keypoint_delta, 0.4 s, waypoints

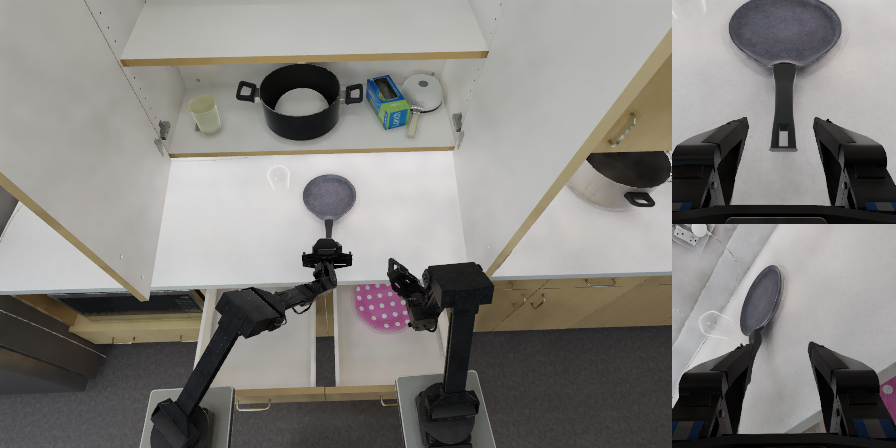R 172 1028 512, -17 31 94, 61 78 -15, 44. L -35 1070 607, -1 44 90, 100 0 1, 53. Camera 1179, -1 84 54, 100 1 0

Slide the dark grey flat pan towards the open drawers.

R500500500498496501503503499 L504528511491505499501503497
